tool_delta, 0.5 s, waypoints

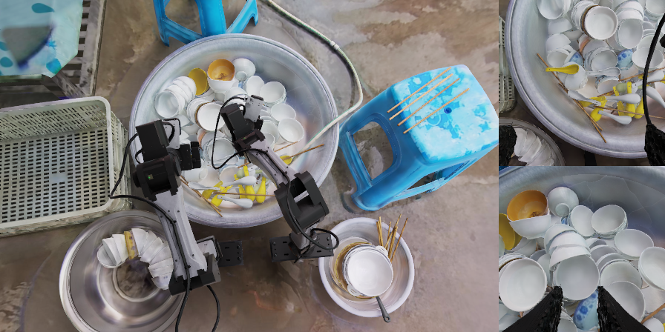R -7 1029 471, 8 67 73, 96 15 -25, 29. L -199 844 274, -5 88 47, 100 0 10, 94. Camera 1418, 0 96 27, 100 0 0

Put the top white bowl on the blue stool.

R425425576513506498501 L500500500
